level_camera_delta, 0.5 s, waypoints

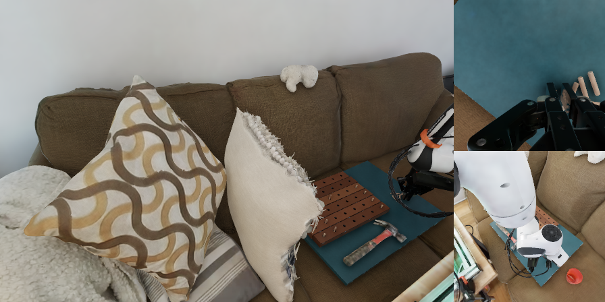R 779 816 814, -1 100 0, -97 -1 25, 13. Camera 880, 3 60 80, 100 -5 0

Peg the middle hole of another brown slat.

R503506502500500499501
